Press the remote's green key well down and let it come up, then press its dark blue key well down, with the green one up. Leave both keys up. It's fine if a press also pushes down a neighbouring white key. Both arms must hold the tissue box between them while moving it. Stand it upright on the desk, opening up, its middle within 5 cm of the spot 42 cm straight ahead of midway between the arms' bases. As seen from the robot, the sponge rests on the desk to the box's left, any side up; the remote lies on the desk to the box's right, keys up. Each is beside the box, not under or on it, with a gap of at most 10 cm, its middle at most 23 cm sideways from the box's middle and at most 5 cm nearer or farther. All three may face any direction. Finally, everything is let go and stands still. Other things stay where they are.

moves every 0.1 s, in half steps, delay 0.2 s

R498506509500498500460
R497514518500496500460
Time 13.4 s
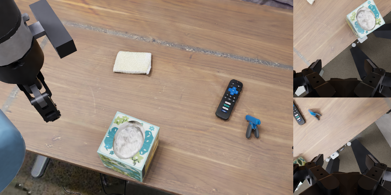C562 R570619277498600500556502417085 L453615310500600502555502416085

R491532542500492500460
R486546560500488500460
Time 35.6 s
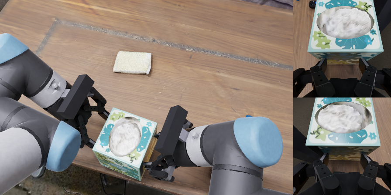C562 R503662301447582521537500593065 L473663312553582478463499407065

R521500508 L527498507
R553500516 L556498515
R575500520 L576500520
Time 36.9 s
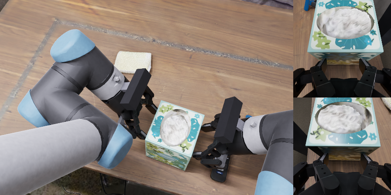C562 R532669309447582521537500593065 L502669320553582479464500407065

hold
hold
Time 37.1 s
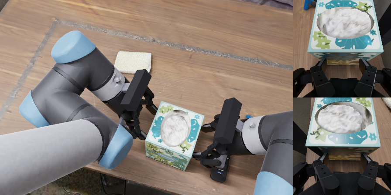C562 R532669309447582521537500593065 L502670320553582479464500407065

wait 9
R505502496501498502520 L494500502500500500520
R513502494501498502520 L485500504501500502520
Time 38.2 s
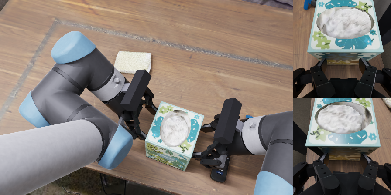C562 R532669309447582521537500593065 L502670320553582479464499407065

R533496486501500502519 L461494522503496510518
R548488480500500500508 L440488536505492517506
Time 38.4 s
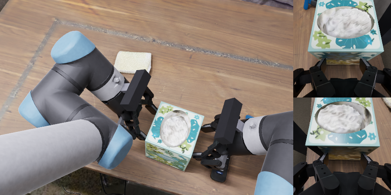C562 R533669308446582521536500593077 L501670320553582479464499407079

R572460475 L446494588506486527500
R584438474 L466506626508484535500
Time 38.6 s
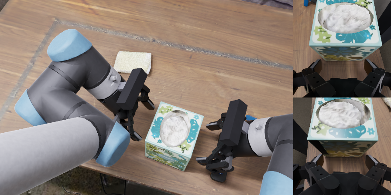C562 R537669307446582521537500593085 L496669323549585481466499406085

R595412477 L484516661510482541500
R596406479 L484518661510480541500
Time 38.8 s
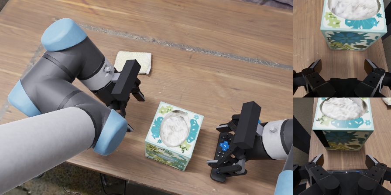C562 R544663304446582521536500593085 L493669334541590485471497404085

R584414482 L485520665510480541500
R572428483 L485520663510480541500
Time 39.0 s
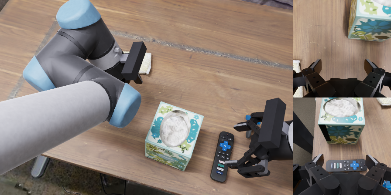C562 R553655302446582521536500593085 L491671349529595490476497403085

R549452490 L488518645509482537500
R534466494 L489516626508484533500
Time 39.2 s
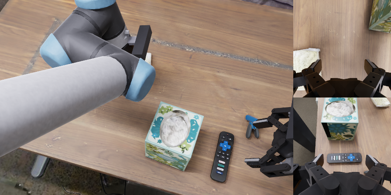C562 R559648301446582521536500593085 L490673364517598495483498402085

R514486498 L491512584504488522500
R508494498 L492510559503492516500
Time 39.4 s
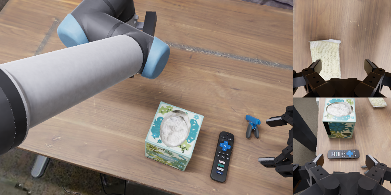C562 R563645300446582521536500593085 L489674376507600498488499401085

L495506524500496506500
L497504511
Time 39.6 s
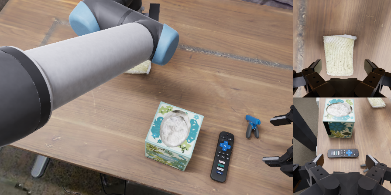C562 R563644300446582521536500593085 L489674381502600499491499400085

hold
hold
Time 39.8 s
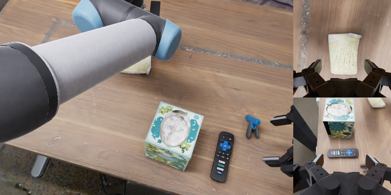C562 R564644300446582521536500593085 L488675383500600499491499400085

hold
L500512500
L501524498
L501538498
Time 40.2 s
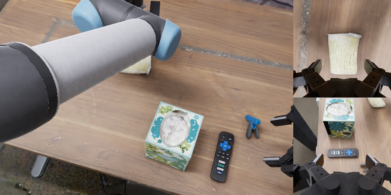C562 R564644300446582521536500593085 L488675383500600499492499400085

L501546498
L501548498
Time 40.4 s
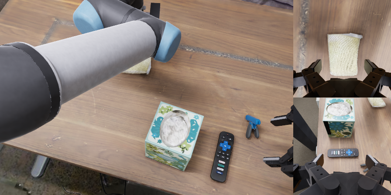C562 R564644300446582521536500593085 L488678383500600499492499400085

L501546498
L501538498
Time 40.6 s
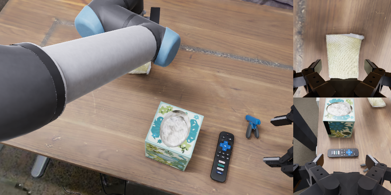C562 R564644300446582521536500593085 L489682383500600499492499400085

L500534500
L499520498
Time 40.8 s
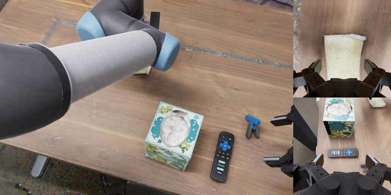C562 R564644300446582521536500593085 L489686382500600499492499400085

L499512498
L499504498
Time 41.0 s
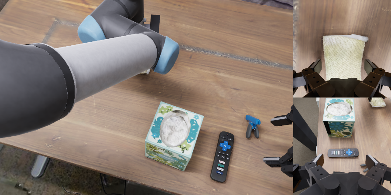C562 R564644300446582521536500593085 L489688383500600499492499400085

hold
hold
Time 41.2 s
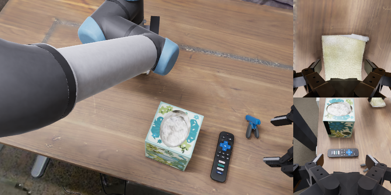C562 R564644300446582521536500593085 L488688382500600499492499400085

L502502499500500500484
L502504499500500500484
L500502500500500500486
